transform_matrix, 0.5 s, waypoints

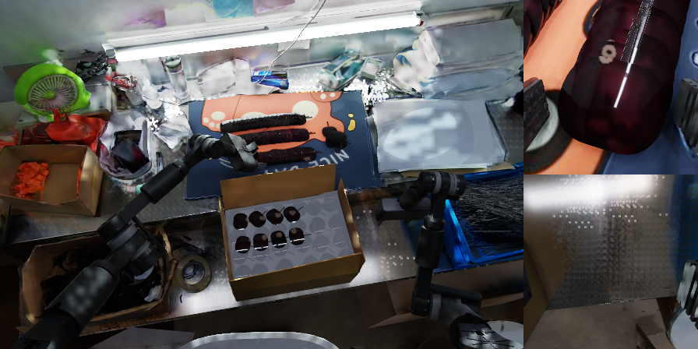R 476 -436 173, 0 0 -100, -1 -100 0, 80. L 731 -2 168, 24 -62 -75, -90 -43 7, 69. Camera 53 -19 1314, 47 0 -88, -2 -100 -2
right matrix: 1.000 -0.008 -0.002 0.476 -0.008 -1.000 0.000 -0.436 -0.002 0.000 -1.000 0.173; gripper: 0.080
left matrix: 0.361 -0.902 0.235 0.731 -0.657 -0.426 -0.622 -0.002 0.661 0.070 -0.747 0.168; gripper: 0.069

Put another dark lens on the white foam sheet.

right matrix: 1.000 -0.008 -0.003 0.476 -0.008 -1.000 0.000 -0.436 -0.003 0.000 -1.000 0.173
left matrix: 0.361 -0.902 0.237 0.731 -0.656 -0.426 -0.623 -0.003 0.663 0.070 -0.746 0.167; gripper: 0.049
